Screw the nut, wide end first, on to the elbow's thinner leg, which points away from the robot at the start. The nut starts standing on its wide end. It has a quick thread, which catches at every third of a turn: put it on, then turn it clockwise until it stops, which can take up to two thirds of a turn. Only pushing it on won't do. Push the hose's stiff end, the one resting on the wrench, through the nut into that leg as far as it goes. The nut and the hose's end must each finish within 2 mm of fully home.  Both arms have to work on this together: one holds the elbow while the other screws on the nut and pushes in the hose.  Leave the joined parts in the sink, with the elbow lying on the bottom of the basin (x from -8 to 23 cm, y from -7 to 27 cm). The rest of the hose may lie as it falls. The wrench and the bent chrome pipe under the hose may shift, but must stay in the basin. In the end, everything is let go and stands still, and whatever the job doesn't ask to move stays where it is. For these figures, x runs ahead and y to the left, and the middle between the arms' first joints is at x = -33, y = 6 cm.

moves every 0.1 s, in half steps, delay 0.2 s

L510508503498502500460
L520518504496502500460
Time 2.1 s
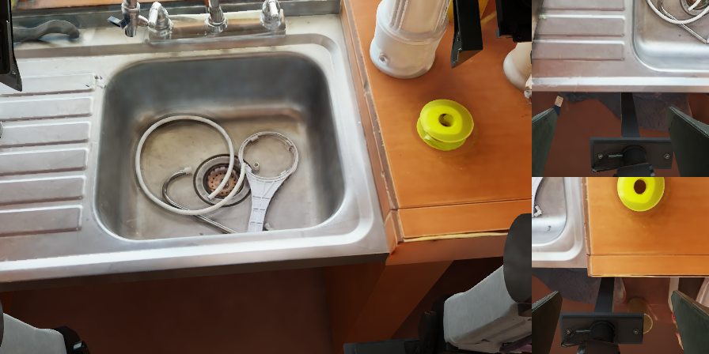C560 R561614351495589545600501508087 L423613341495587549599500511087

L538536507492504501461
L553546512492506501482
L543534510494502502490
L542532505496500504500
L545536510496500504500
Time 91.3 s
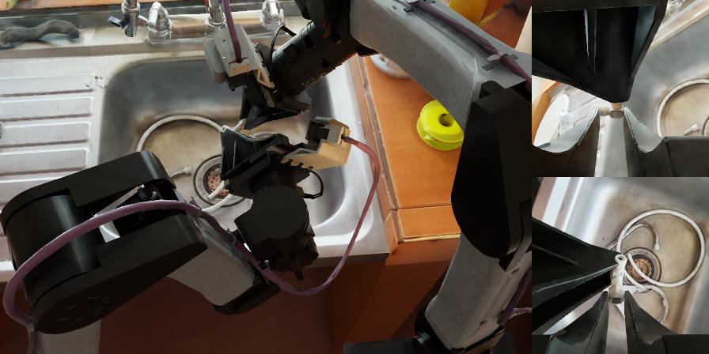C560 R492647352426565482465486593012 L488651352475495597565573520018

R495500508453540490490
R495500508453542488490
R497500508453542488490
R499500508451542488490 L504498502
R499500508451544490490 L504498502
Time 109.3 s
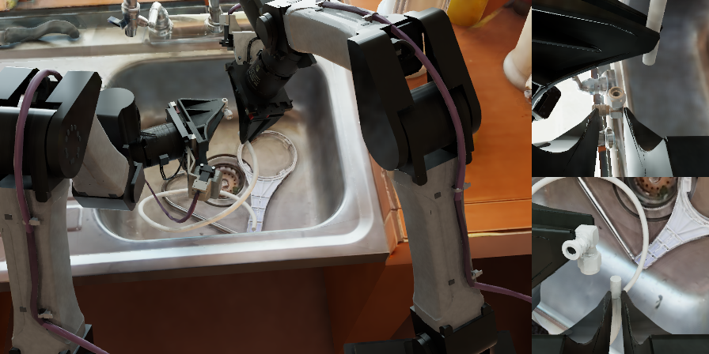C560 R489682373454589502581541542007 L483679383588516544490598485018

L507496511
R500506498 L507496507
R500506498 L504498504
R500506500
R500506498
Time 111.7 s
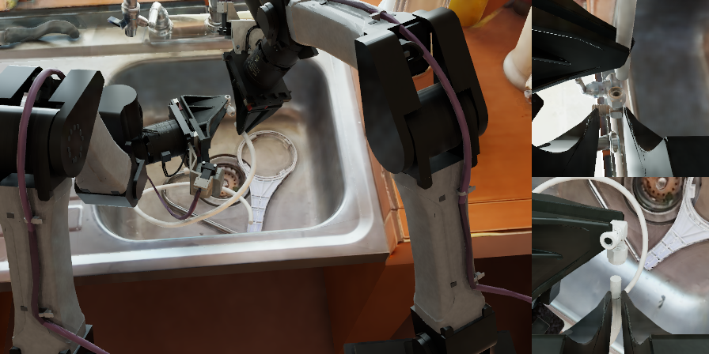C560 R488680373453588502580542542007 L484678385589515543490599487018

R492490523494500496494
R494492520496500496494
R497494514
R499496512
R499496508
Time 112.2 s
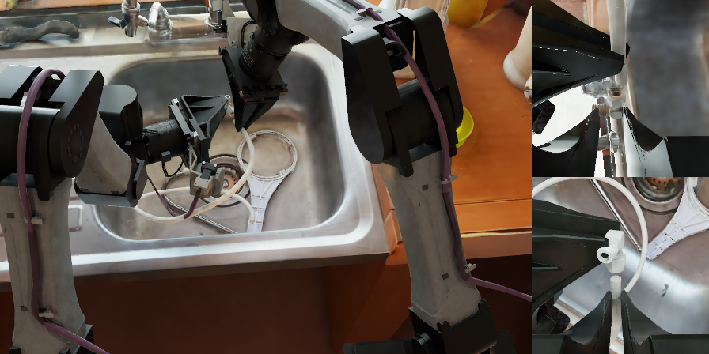C560 R488679375457590494582542538007 L484678385589515543490599487018

R500496506
R502498506
R502498506
R500498506
hold
hold
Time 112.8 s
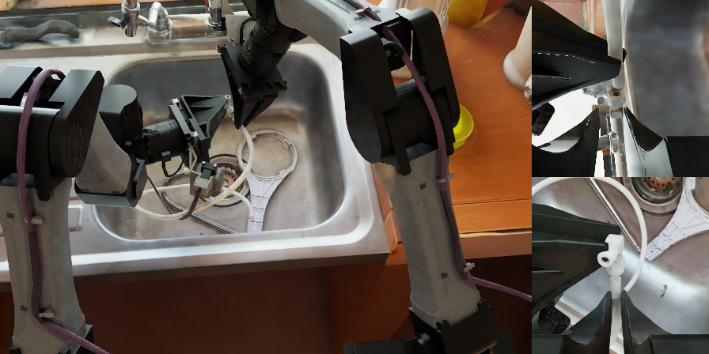C560 R488678375458590494582541539007 L484678385589515543490599487018

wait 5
R498500504502500500494
R495500510504500500494
R493500511506500502494
R493500513508500503494
R491500513508498503494
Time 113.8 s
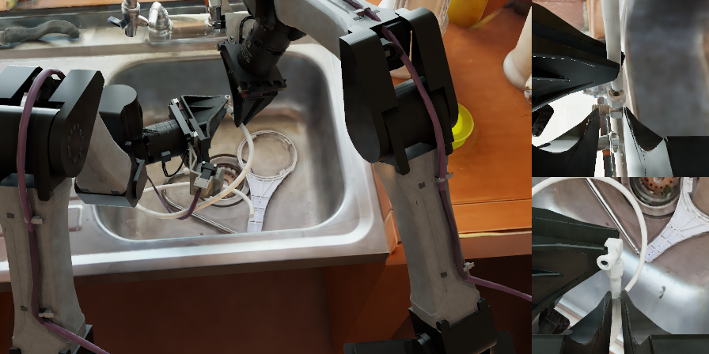C560 R487678376458590495583541539007 L484678385589515543490599487018

R493500511506500502494
R491500515508500505494
R488502519510500505494
R488504519510500505494 L502502496
R488504519510500505494 L505502492
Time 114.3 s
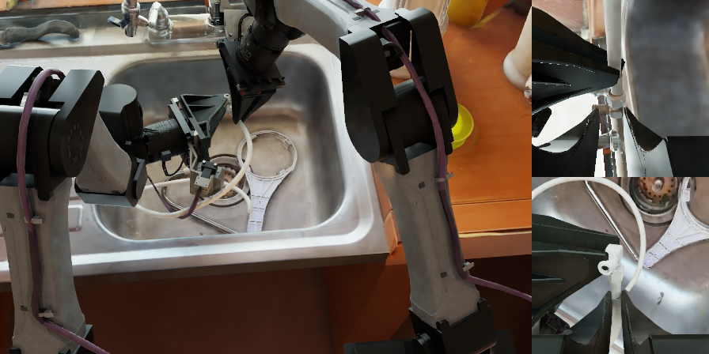C560 R487678378456590498582541541007 L483678386588515545489599487018

R488506519510500505494 L507502491
R486508521512500505494 L507502487498506498490
R489508517510500505494 L509502487498506498490
R496508506 L507504489
R496508506 L507504489
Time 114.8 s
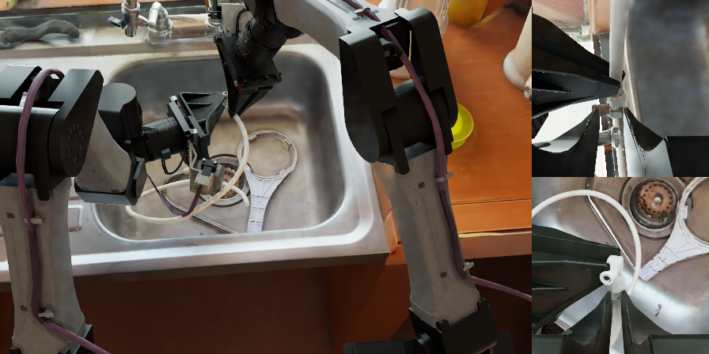C560 R485678381454589502581541542007 L483678386588515545489599487018

R496508506 L507502491
R496506506 L505502490
R496506506 L505502490
R496506506 L505502490
R498504506 L507500491
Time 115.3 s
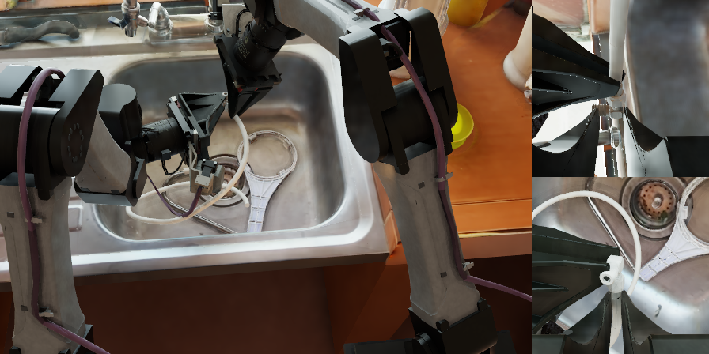C560 R485679381454589502581541542007 L483678386588516545489599487018

R497502508 L507498493
R497502508 L507498493
R497500508 L507496493
R497500508 L507496493
R497500508 L507496493498504498527
R497500508 L507496493498504498527
R498502506 L506496495498504500522
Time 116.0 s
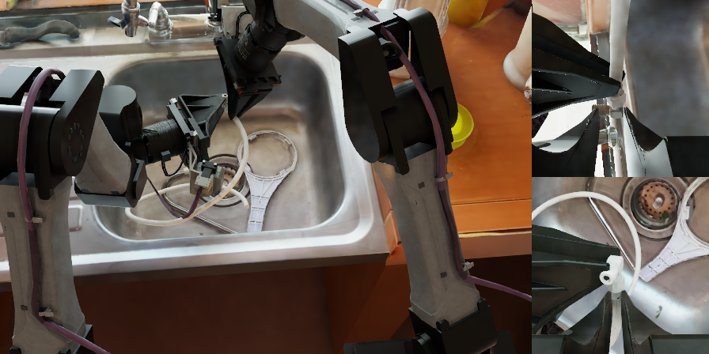C560 R485679381453588502580542543007 L483679386588516545489599487022

R498500494 L504492504
R497500486 L493494513504494502500
R497500486494498502494 L491492517504490502500
R495498488 L491492517504490502500
R495498488 L483492515504490502500
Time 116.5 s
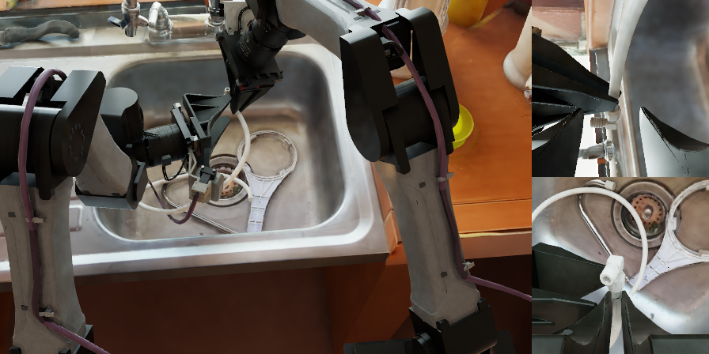C560 R486680384454589506581539543007 L485679382591515539490598485044

R495496492 L477492510504492502500
R495496494 L464488501504492502500
R495496494 L450484494504492502500
R494500500502496498494 L433478487502488502500
R498504506506494495494 L421474482500486502500
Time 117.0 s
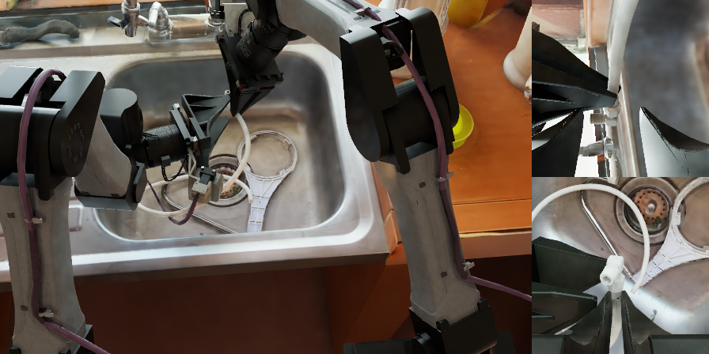C560 R485680382454588504581541543007 L484679382590516541490598485044

R499512514515488489494 L418468477498478504500
R500518524521482484494 L414464477496470504500
R501528534530474476494 L411462479492462505500
R503534542538470473494 L403468486487452507500
R506534547542466471494 L398468490485446509500
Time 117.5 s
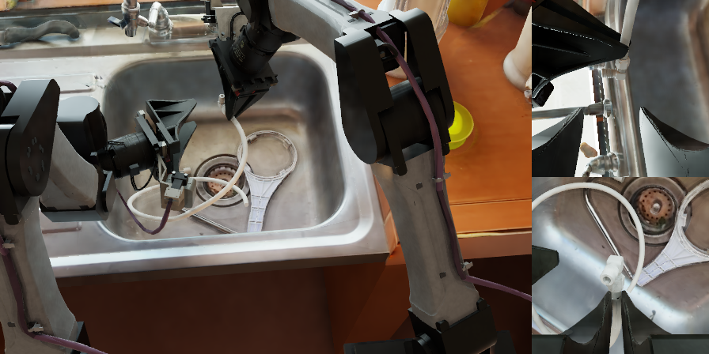C560 R483681381456590503578537551007 L469674376583520551490597478044

R508532549543466469494 L395470489485444509500
R512536547541466467494 L398474492487446507500
R512538549541466465494 L404478492487450507500
R512536551543466465494 L422490494488458505500
R514534549543466465494 L436492497492466503500
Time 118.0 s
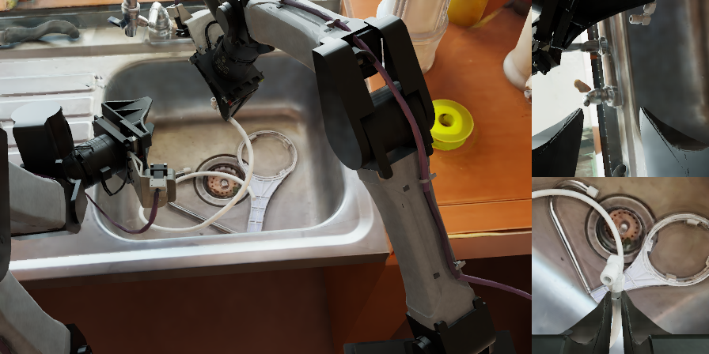C560 R481687386465593514566513573007 L454667372565530570493594466044

R516536545541466463494 L454500498494476502500
R523542538537466461494 L464506499494482500500
R521548538537468461494 L472506498496486500500
R519552538537468461494 L476506498496488500500
R515560539535470461494 L476506498496490500500
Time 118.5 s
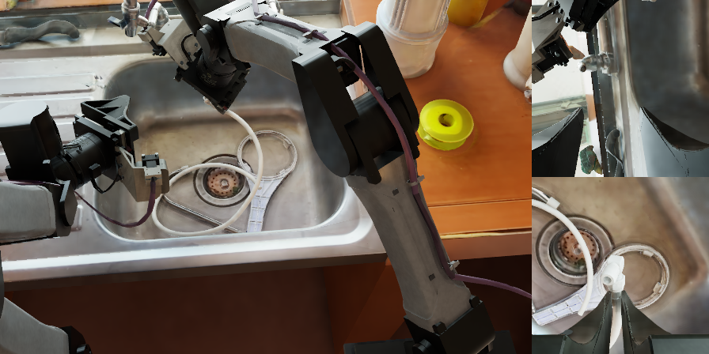C560 R478692393472591530547486587007 L449666371557532576495593464044

R511566539533472461494 L478504498496490500500
R509570539531474462494 L482502499498492500500
R509566535527478466494 L490502499
R510556531525482470494 L494502500
R516536525518490475494
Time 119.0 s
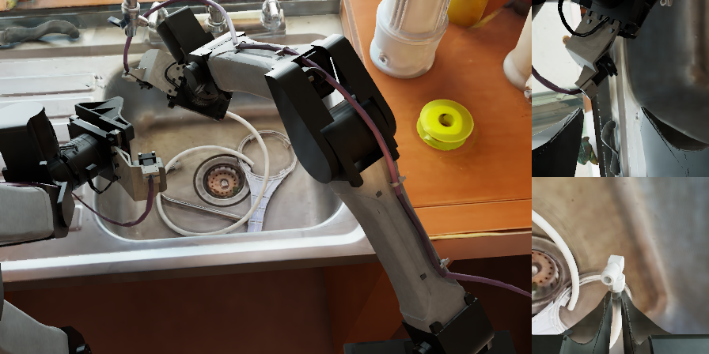C560 R475704399477587543525463589007 L446666371553534578497592462044

R514528523516494479494
R512524525516496481494
R508524527517496483494
R506520527517496485494
R504510528517496487494
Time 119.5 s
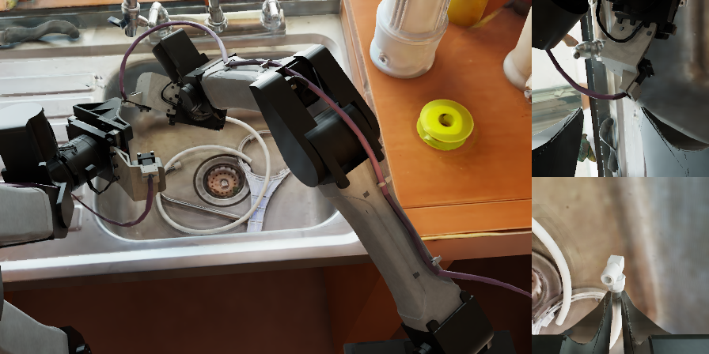C560 R474711400480587546515456589007 L446667371553534578497592462044

R508504527515500487494
R508506525513500487494
R504506528515500489494
R502506530515500489494
R504500528515500491494
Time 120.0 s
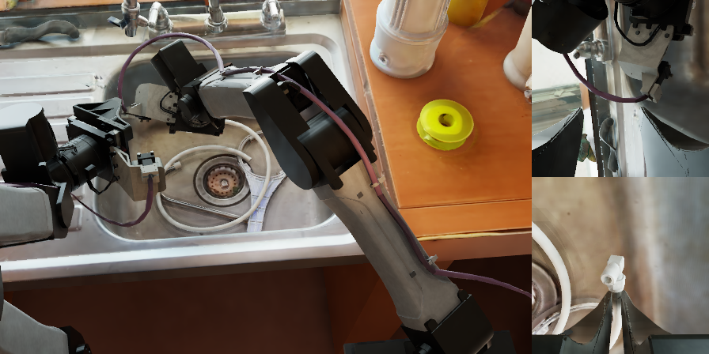C560 R474714401481586548510453588007 L446667371553534578497592462044

R506494525515502491494
R508490523513504493494
R510492521511504493494
R510494521511504493494
R510494521511504493494
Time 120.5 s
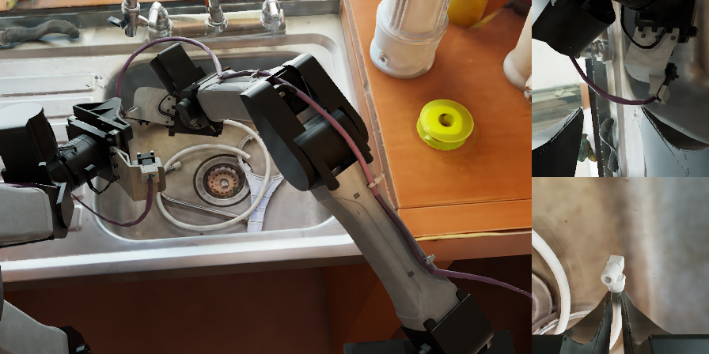C560 R473715402481585549507452587007 L446667371553534578497592462044

R509494517509504493494
R507496513506504495494
R503496508
R502498504
hold
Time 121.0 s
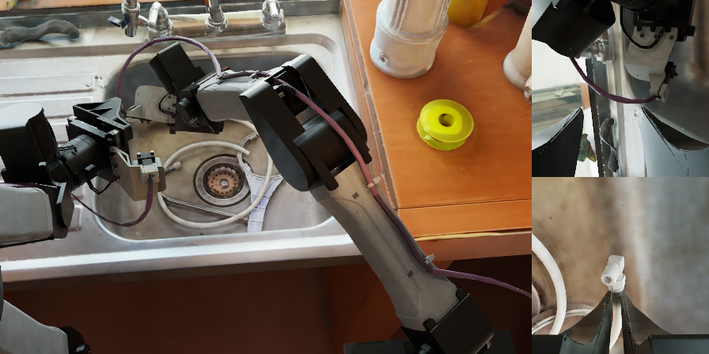C560 R474714405485583553507447585007 L446667371553534578497592462044

hold
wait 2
R496514500498504500494
R494528500498508498494
R496538496498508498494
R499540492498510498494
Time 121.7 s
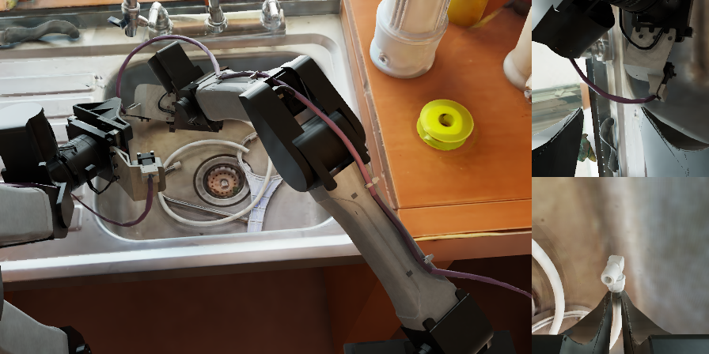C560 R473715406486583554508446584007 L446667371553534578497592462044

R501534492498510498494
R500518496500508500494
R500512496500506502494
R500512494
R501518492
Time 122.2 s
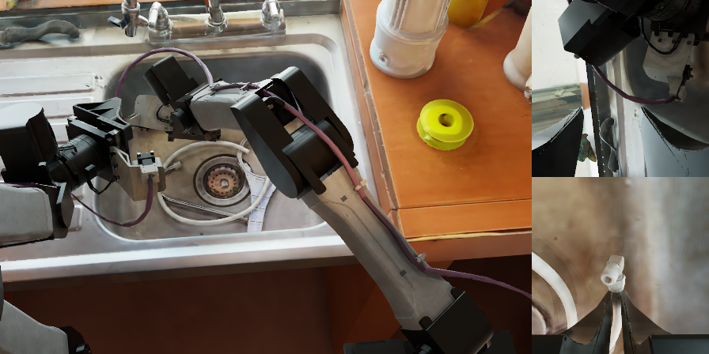C560 R473721405489583554508447584007 L446667371553534578497592462044

R501518490
R503522486
R503524484
R503522484
R505520484496504500494
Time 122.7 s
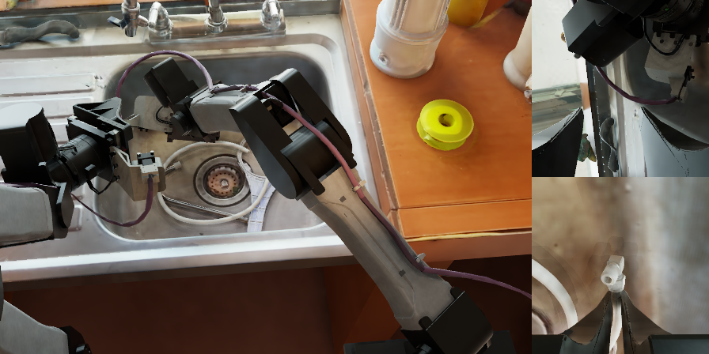C560 R472723405488582555509445583007 L446667371553534578497592462044

R507518485494504500494
R507516487494504500494
R507516487496504500494
R505514486
R505512488
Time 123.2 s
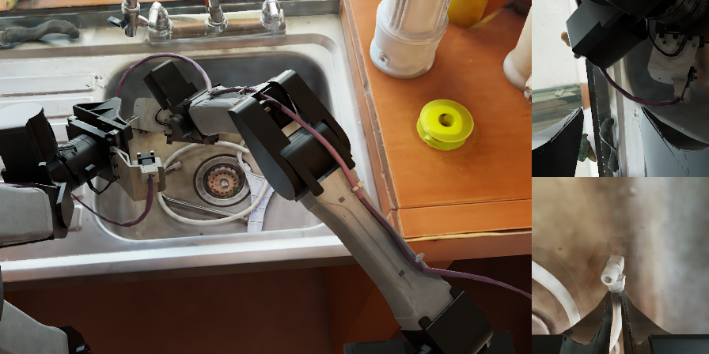C560 R472723405489583555509446583007 L446667371553534578497592462044

R505512488
R507512491
R507510493
R504506496
hold
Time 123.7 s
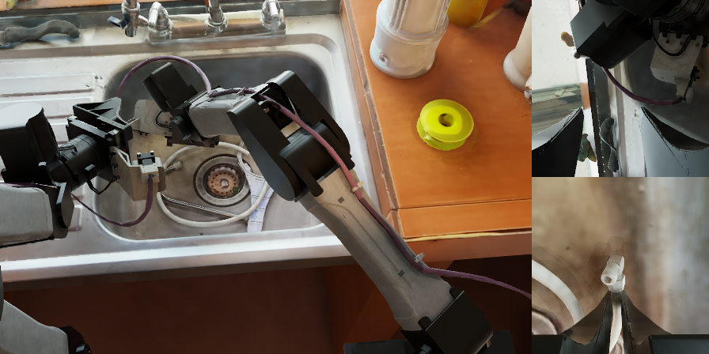C560 R473724404489583555511446584007 L446667371553534578497592462044

hold
hold
hold
R500498502500500502516
R500498500500500500516
R500498502500500500512
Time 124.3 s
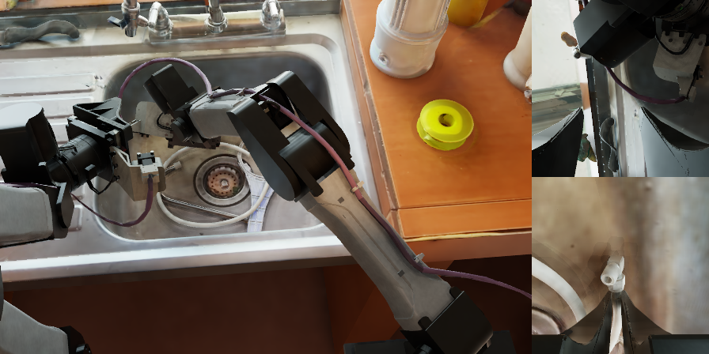C560 R473725403490583554511447584010 L446667371553534578497592462044

R498496502
R498496502
R498496502
R498492504
R498488504
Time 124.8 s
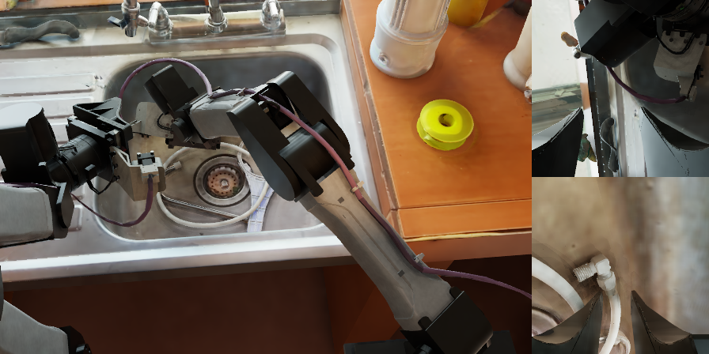C560 R473725403490584554511447584022 L446667371553534578497592462044

R495476508
R491464511
R486444519
R478422528505500506500
R486396529507500509500
R494374528509500509500
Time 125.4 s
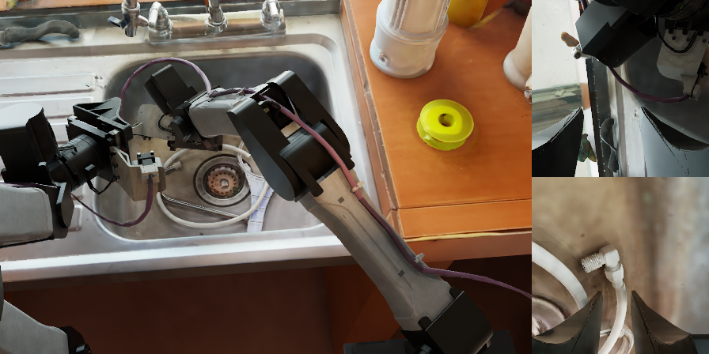C560 R475725402493586550509450586022 L446667371553534578497592462044

R504364522511500511500
R511364519513498511500
R509396517511498511500
R507428519507498509500
R507450519506498504500
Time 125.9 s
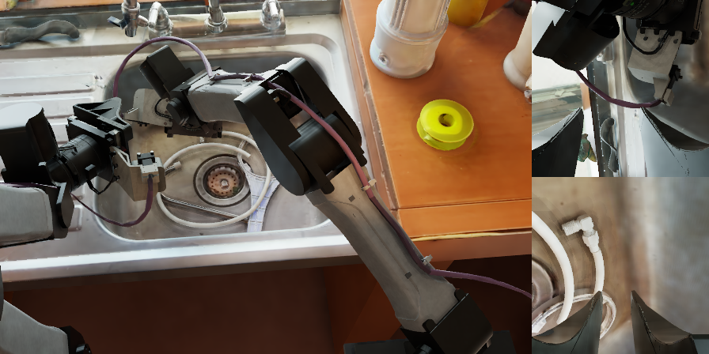C560 R475711401492585552509449585022 L446667371553534578497592462044

R505456518506498504500
R503454518506498504500
R503454516506500504500
R501454516505500506500
R499460514506500504500
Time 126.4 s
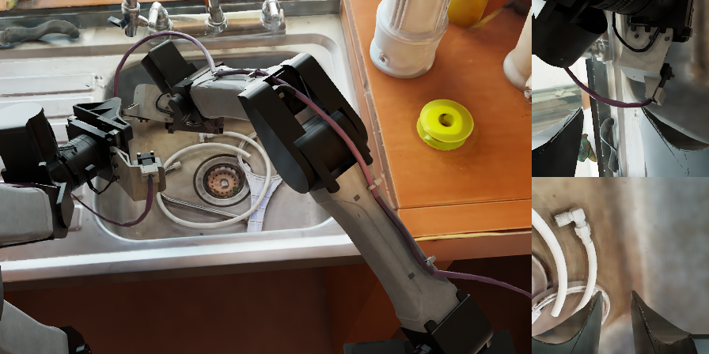C560 R476710402491585552509448585022 L446667371553534578497592462044

R497478508
hold
R500508498
R500508498
R500508498
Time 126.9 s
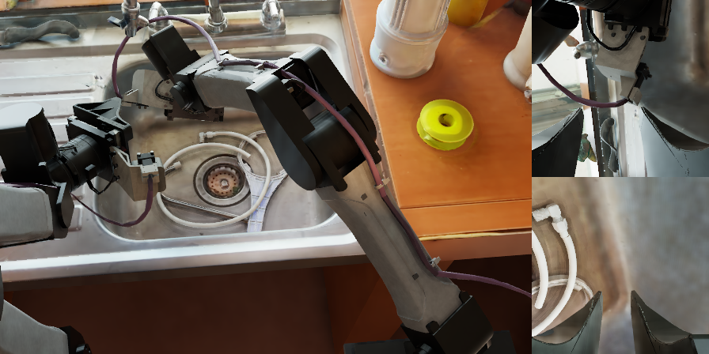C560 R476704404489583555510446584022 L446667371553534578497592462044

R500508498
R500508498
R500508498
R500508498
R500508498
R500508498
R500508498
R500508498
R500508498
R500506498
R500506498
R500506498
R500506498
R500506498
R500506500
R500506500
R500506500
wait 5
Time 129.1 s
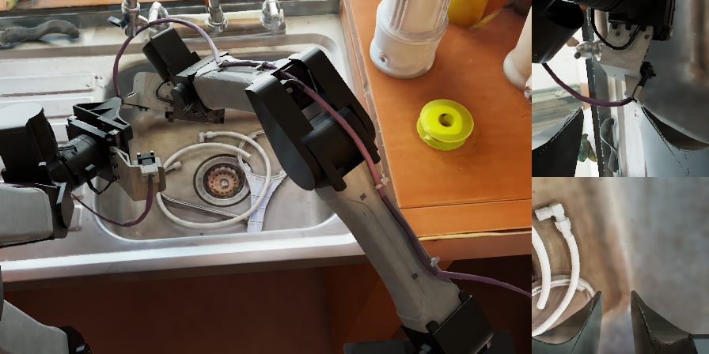C560 R476705403490583554510447584022 L446667371553534578497592462044

done
